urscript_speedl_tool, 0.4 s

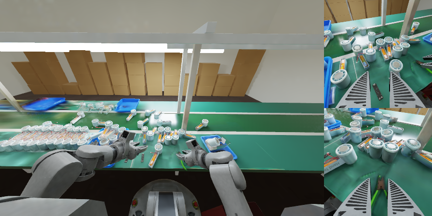R 135 601 406, -33 72 61, 88 0 47, 45. L -124 507 399, 32 66 68, 90 0 -43, 54. Base. Camera 638, 0 50 87, 100 -1 0

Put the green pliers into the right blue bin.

speedl(in_tool([0.000, 0.000, 0.000, 0.00, 0.00, 0.00]), a=5) # right
rq_move(161) # right
speedl(in_tool([0.001, 0.007, 0.000, -0.01, 0.00, 0.00]), a=5) # left
rq_move(138) # left
set_base([0.000, 0.000, 0.000])
